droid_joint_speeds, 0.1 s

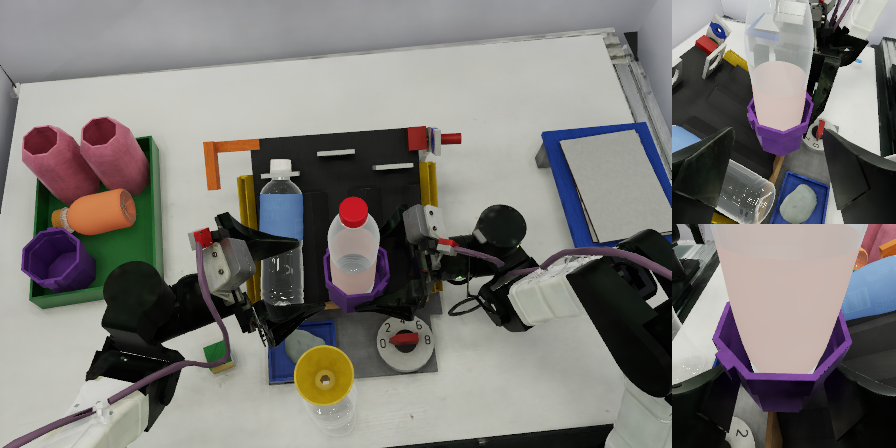R joints 24 113 39 74 -67 1, 291 -5 115, -1 100 0, 100 1 -1, 76. L joints -18 73 28 44 55 -1, 272 74 206, 30 -95 -2, -95 -31 3, 86. Camera 5 46 888, 43 -3 -90, -10 -99 -2

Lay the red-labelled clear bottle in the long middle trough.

[0.00, 0.00, 0.00, 0.00, 0.00, 0.00, 0.59, -0.04, 0.01, 0.01, -0.02, -0.03, 0.00, 0.00]
